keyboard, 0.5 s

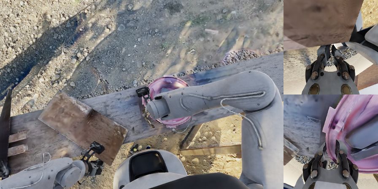R 40 861 166, -17 97 15, 91 10 40, 29. L -213 888 -138, 35 94 -6, 85 -34 -39, 0. Camera 904, 0 96 28, 100 0 0

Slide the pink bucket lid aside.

R> x29 L> d30 w23 q5
